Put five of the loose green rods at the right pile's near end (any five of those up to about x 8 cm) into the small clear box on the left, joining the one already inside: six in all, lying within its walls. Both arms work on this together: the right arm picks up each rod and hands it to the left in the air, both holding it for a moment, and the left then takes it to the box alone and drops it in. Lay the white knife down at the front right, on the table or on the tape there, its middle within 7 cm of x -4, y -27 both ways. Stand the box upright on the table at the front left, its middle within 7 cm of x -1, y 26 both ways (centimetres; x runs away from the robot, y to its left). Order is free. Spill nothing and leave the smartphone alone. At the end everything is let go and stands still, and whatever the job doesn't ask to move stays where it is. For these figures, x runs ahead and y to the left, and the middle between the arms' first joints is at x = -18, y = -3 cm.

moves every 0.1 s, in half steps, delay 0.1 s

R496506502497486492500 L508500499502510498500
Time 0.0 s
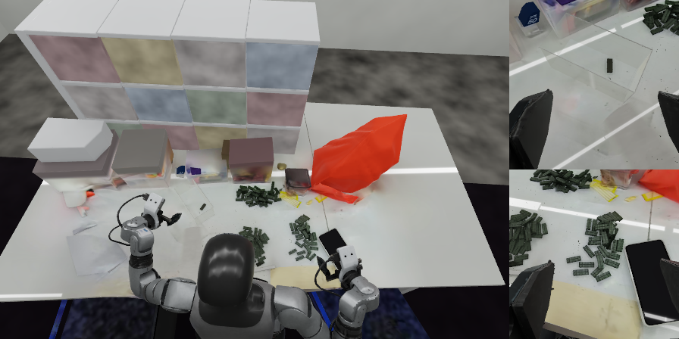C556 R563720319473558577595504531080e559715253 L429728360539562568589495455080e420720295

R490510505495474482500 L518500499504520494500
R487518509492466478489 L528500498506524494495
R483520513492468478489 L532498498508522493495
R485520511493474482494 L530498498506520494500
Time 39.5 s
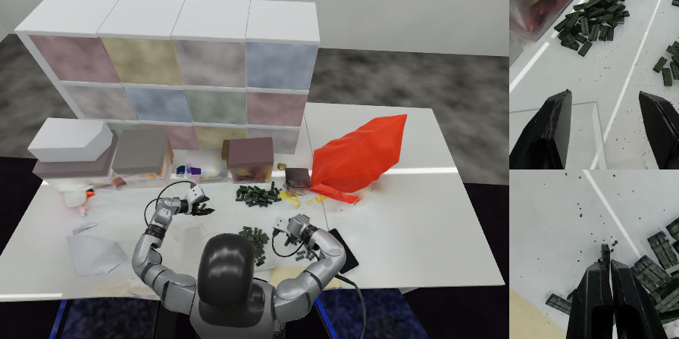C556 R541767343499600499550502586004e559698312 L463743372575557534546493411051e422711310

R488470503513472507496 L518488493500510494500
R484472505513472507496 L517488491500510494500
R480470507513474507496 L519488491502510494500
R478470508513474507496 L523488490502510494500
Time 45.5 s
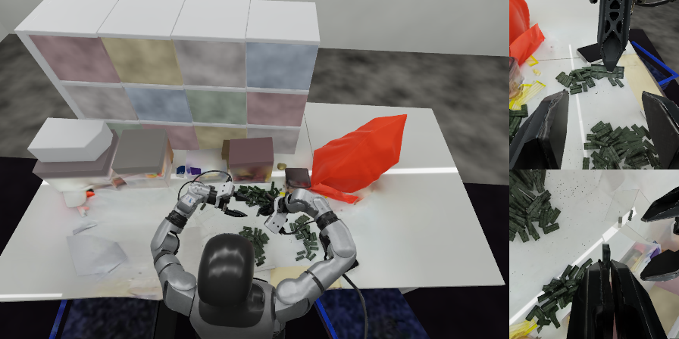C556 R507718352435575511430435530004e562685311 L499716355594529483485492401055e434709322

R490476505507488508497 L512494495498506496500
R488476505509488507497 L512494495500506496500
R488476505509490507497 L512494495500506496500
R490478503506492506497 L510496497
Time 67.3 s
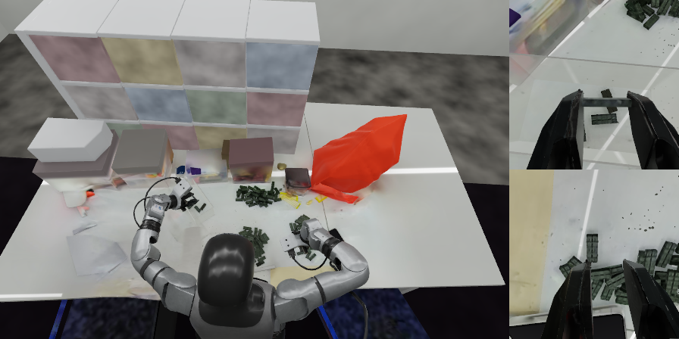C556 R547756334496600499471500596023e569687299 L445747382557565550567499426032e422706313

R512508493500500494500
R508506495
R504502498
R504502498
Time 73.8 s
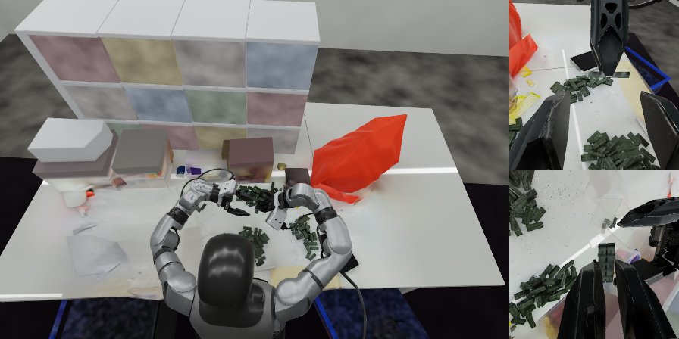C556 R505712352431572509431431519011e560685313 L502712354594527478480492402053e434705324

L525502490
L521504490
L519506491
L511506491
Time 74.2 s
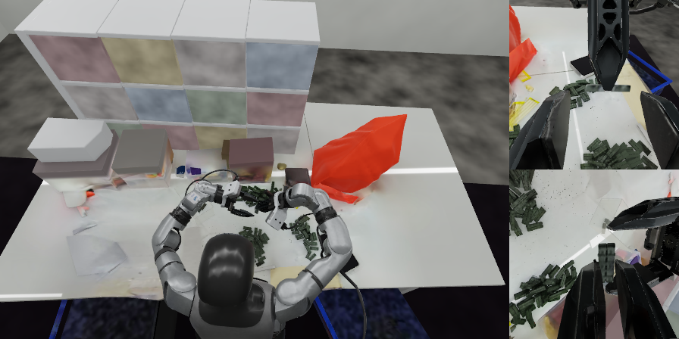C556 R505712352431572509431431519011e560685313 L505712353594526479480492402053e435706324

L512508493
L514508493
L518510493
L512510493
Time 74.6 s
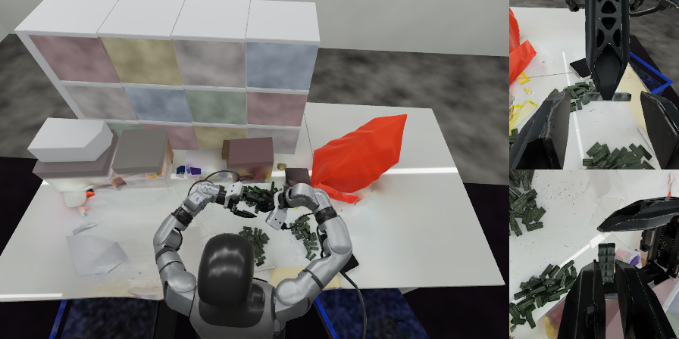C556 R505712352431572509431431519011e560685313 L507712352594526479480492402053e436706324

L506508496498500502460
L502506496500500502460
L502506498498500502461
L502506498498500502468
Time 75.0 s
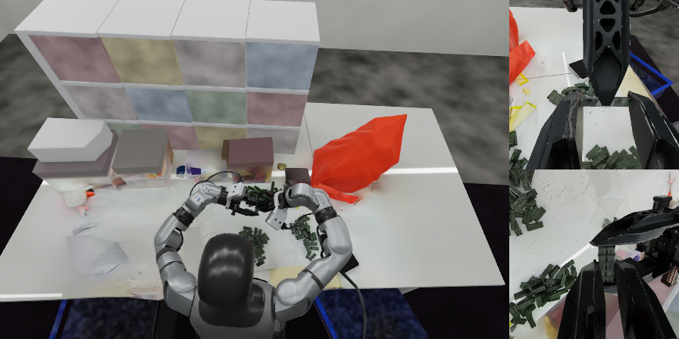C556 R505712352431572509431431519011e560685313 L508712352594526479480492402033e437706325

L500506498498500502468
L500506498500500502468
L500506498
L500506498
L500504498
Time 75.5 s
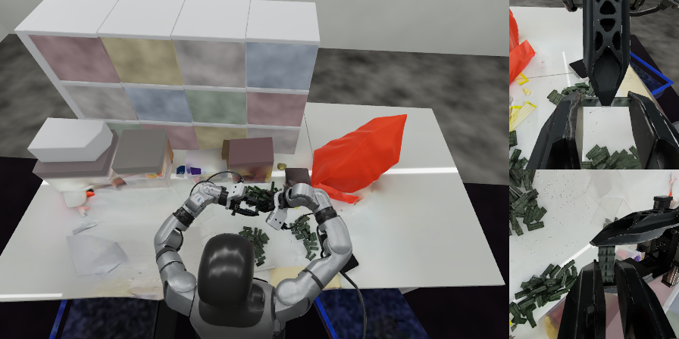C556 R505712352431572509430431519011e560685313 L509712352594526479480493402033e437706325

L500504498
hold
hold
R498498502500502502514
R498498502500502502514
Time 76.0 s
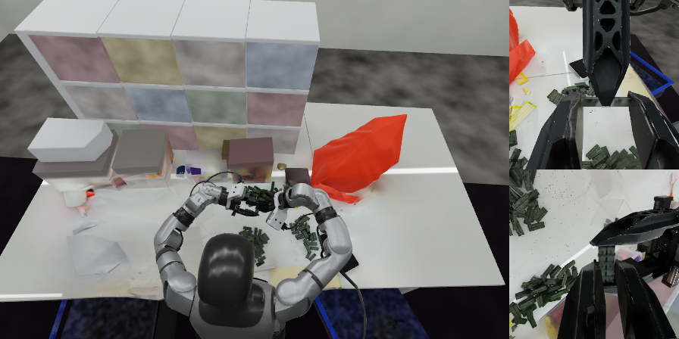C556 R505712352431572508430431519012e560685313 L509713351594526479480493402033e436706324

R500498502500502502511
hold
hold
hold
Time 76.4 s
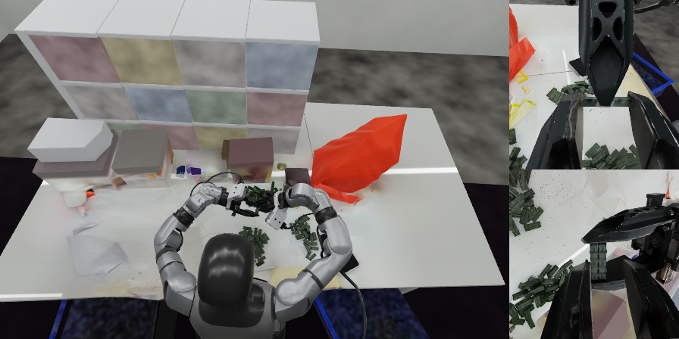C556 R505711353430571509431430520023e560685313 L509713351594527479480492402033e436707324

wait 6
L484514527498488504490e494500498
L432554587495456516490e477502488
L351608651492416533490e456504471
L260648678494388549490e439502458
L318602618497422536490e460498471
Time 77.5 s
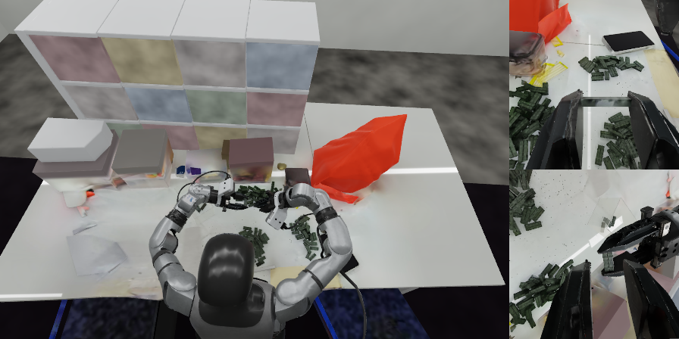C556 R505711353430571509431430520024e560685313 L492726367592539507513487402033e432707321

L290594584497424542490e462494471
L275590554495428544490e464494469
L278580538495432544490e466492468
L377536517498464524490e483494485
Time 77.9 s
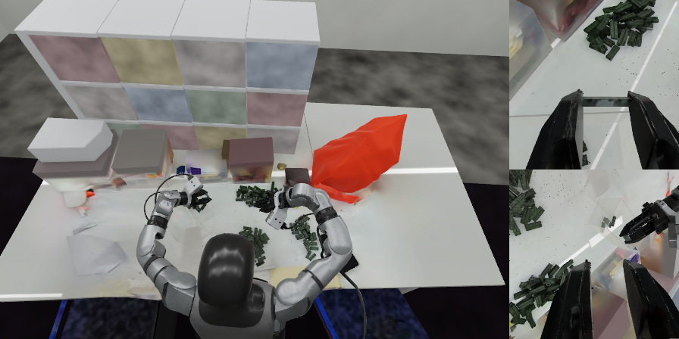C556 R505711353430571509431430520024e560685313 L455744382566561544559494419033e425707316

L454510505501488510490
L484502501
L492498501
L492500501
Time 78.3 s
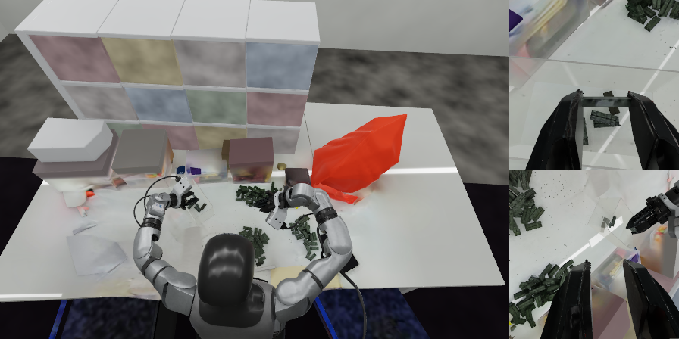C556 R505711353430571509431430520024e560685313 L445747383558565549566498425033e423706314

L492500501
L492500501
L494500500
hold
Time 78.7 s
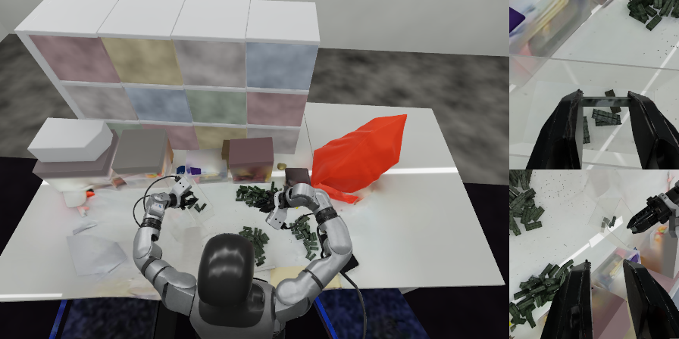C556 R505711353430571509431430520024e560685313 L445747383557565550567498425033e423706314

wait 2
R512518501498506494500e504502496
R550562502489520481500e517508483
R602620499475542462500e529516464
R655664481466558444500e540518447
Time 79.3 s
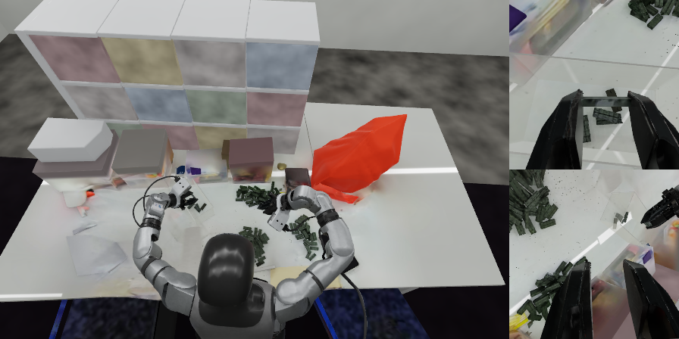C556 R511718353437577511428436529024e562685310 L444747383557566550567498426033e423706314

R691680450463564431500e541514435
R706668417464560424500e539506431
R697636397467548428500e531498434
R665596398473536438500e520494446
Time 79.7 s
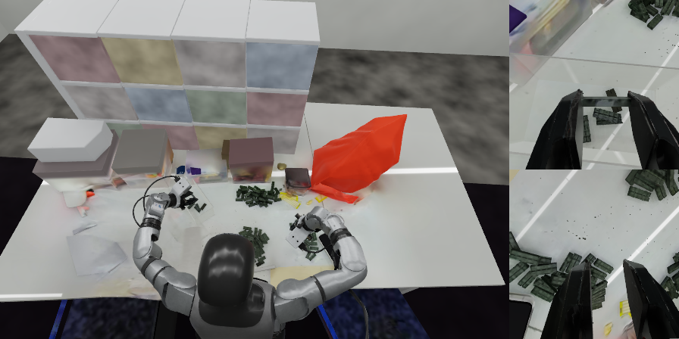C556 R544748342476597507429478567024e569688300 L444747383557566550567499426033e423706314

R611556426483520457500e511494465
R555526462492508477500e505494484
R519510489497502492500
R510504495
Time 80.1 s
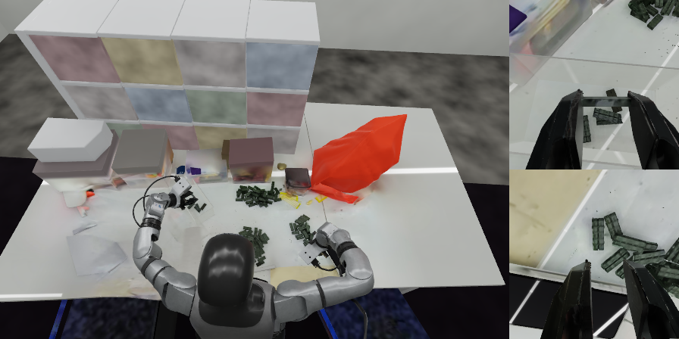C556 R561757330499600498435500576024e571687293 L444747383557566550567499426033e423706314

R508502497
R506502498
R506500498
R506500500
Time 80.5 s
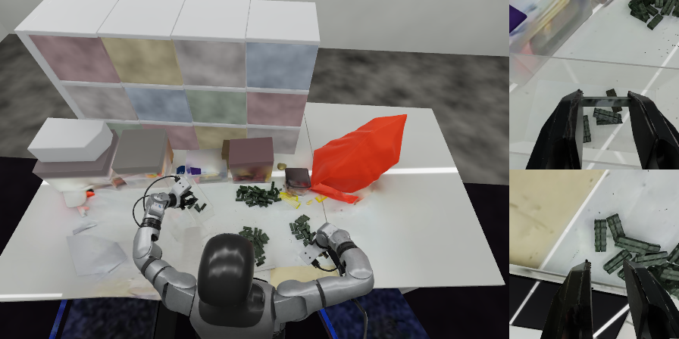C556 R561758330499600498435501576024e571687293 L444747383557566550567499426033e423706314

R504500500
hold
hold
hold
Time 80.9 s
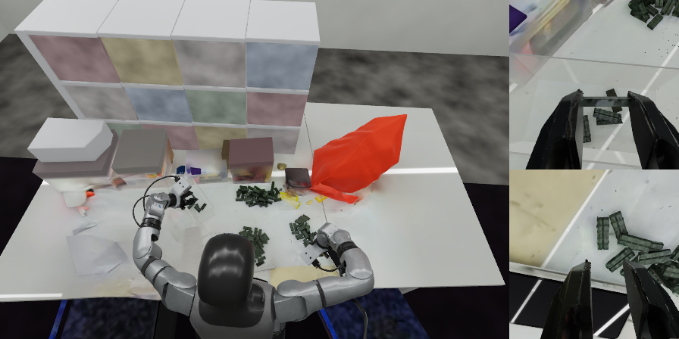C556 R561758330499600498436501577024e571687294 L444747383557566550567499426033e423706314

R504512502 L500502500
R508522505
R510532505 L500504500
R508526501 L502504500
R506526500500498500500 L502506500
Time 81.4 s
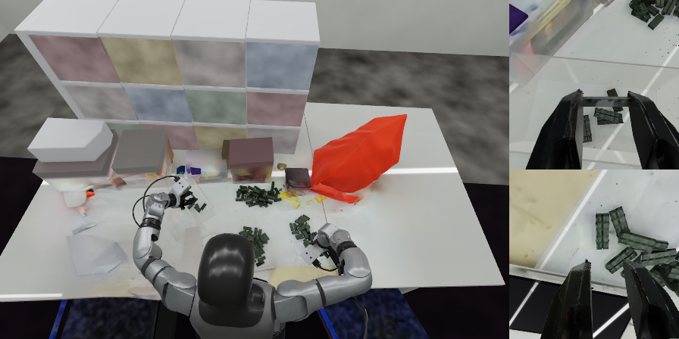C556 R563761331499600499435501576024e571689295 L444747383557566550567499426033e423706314

R506528500 L504510498
R502526498 L506510498
R502522498 L506514498
R500522498 L504520498
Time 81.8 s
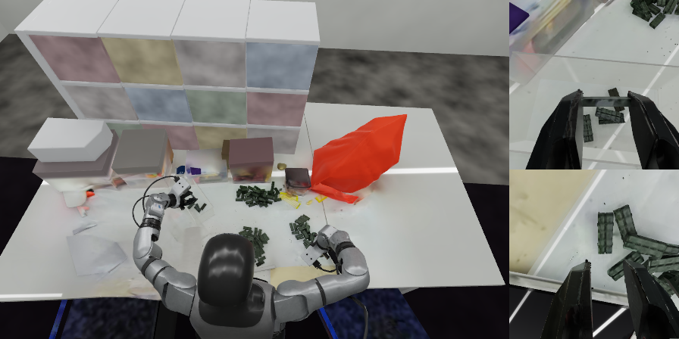C556 R563765332500600499435500576024e570691296 L444748383556566550567499426033e423706314

R500520496 L504522498
R502518496 L502522496
R505510488 L504522496
R507508479 L504520496
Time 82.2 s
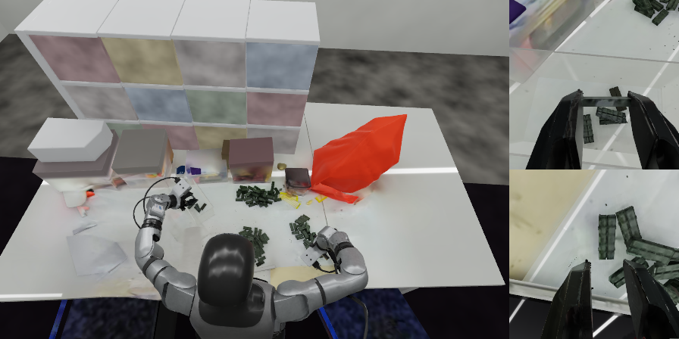C556 R564767331500600499435500576024e570693296 L444750383556565550567499426033e424707315

R498504474 L504518498
R486502475 L504514496
R483504483 L504512496
R489506491 L504508496
